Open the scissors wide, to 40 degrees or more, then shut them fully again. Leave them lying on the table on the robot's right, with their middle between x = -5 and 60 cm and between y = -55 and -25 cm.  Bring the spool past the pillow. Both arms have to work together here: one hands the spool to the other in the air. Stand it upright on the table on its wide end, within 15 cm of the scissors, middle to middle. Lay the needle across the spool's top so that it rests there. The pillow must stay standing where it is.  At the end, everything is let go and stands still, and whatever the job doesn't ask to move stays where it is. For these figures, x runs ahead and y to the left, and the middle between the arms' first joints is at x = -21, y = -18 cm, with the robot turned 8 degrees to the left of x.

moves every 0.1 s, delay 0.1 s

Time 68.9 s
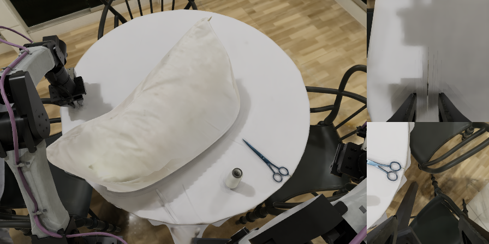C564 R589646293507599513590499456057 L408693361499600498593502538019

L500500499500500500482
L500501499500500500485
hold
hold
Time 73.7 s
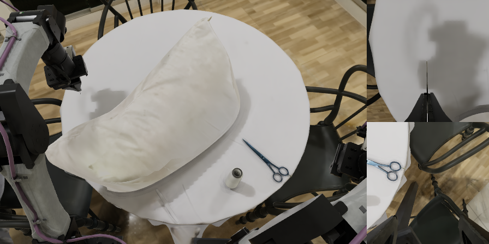C564 R589646293507599513590499456057 L420664358502600503592497539000

L543456483504500497500
L552443477506500496500
L553440473506499495500
L551443472505498495500
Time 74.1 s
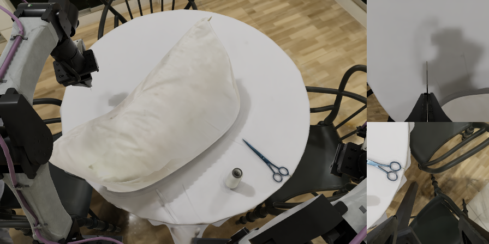C564 R589646293507599513590499456057 L433653355504600508593493537000

L550448472503497494500
L552450473503497494500
L554454471503497494500
L555455469503497495500
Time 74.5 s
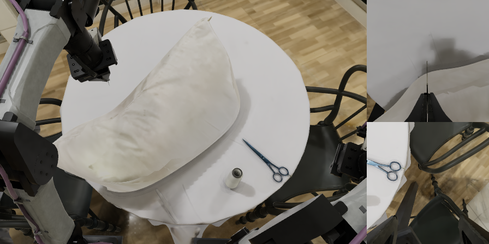C564 R589646293507599513590499456057 L450638349509599514592486536000

L549464469502497496500
L542472472502497496500
L535480474501496497500
L523485482501496498500
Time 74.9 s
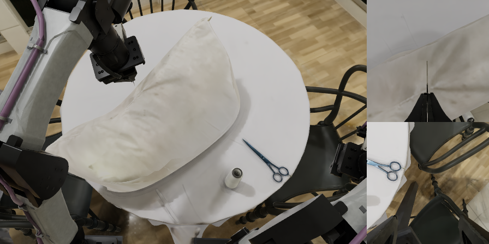C564 R589646293507599513590499456057 L468628341514598516592481534000

L525489484502497498500
L528492482502497498500
L535495479503498497500
L527496483503498498500
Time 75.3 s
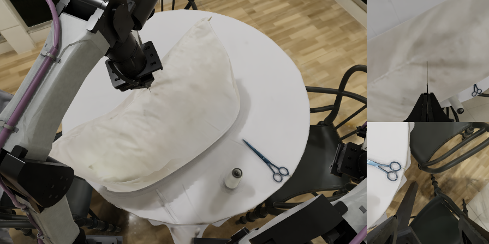C564 R589646293507599513590499456057 L478626335516597515591479535000

L525501485503497499500
L526505486503497499500
L530509484503497499500
L525506487503498499500
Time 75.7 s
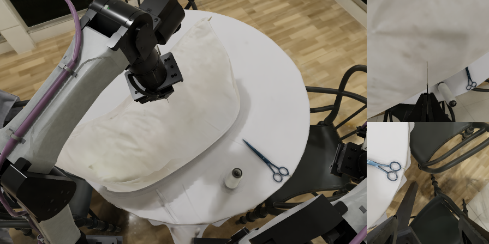C564 R589646293507599513590499456057 L488628329518597515591478535000

L525506488503497499500
L526507488503497499500
L530512484503497500500
L525510487
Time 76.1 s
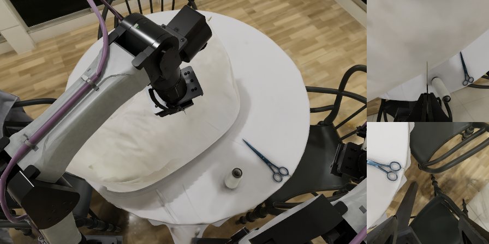C564 R589646293507599513590499456057 L498631323519597514591477535001

L525511488502498500500
L526512490501497501500
L532516487499497502500
L527517489499498503500
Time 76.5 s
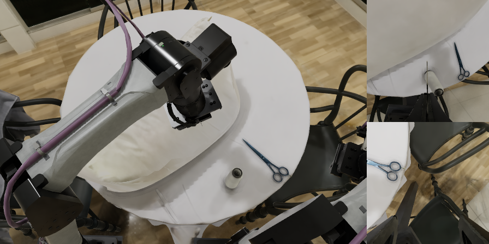C564 R589646293507599513590499456057 L507634317520597514591476535001

L529516490499498503500
L529514490499498503500
L535513487498498503500
L527514487498499504500
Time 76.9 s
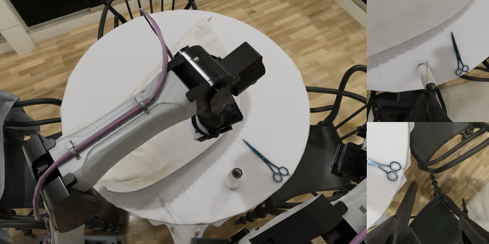C564 R589646293507599513590499456057 L518638313519597512591478535001

L523518484497498506500
L521519482496498507500
L526521479496498508500
L520519482497499508500
